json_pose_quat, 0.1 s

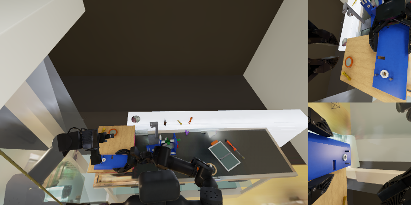R 325 263 176, 2 96 -27, 100 -3 -1, 96. L 435 279 314, 57 -16 -81, -1 98 -20, 31. Camera -85 24 1179, 68 -4 -73, -3 -100 2
{"right": {"position": [0.325, 0.263, 0.176], "rotation": [0.426, -0.572, -0.553, -0.431], "gripper": 0.096}, "left": {"position": [0.435, 0.279, 0.314], "rotation": [0.295, -0.034, 0.950, -0.097], "gripper": 0.031}}

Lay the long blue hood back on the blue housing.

{"right": {"position": [0.324, 0.212, 0.205], "rotation": [0.431, -0.559, -0.560, -0.433], "gripper": 0.055}, "left": {"position": [0.435, 0.279, 0.313], "rotation": [0.295, -0.034, 0.950, -0.096]}}
